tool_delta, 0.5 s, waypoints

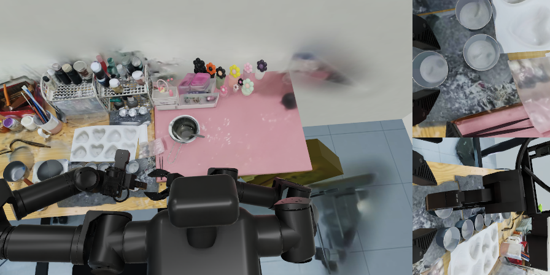R -237 1112 244, -88 46 11, 13 0 99, 66. L -305 1154 248, 2 99 10, 99 0 -13, 62. Camera 1160, 0 93 38, 100 0 0

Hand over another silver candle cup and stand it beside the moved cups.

R501499539500500500501 L509499442500500500505
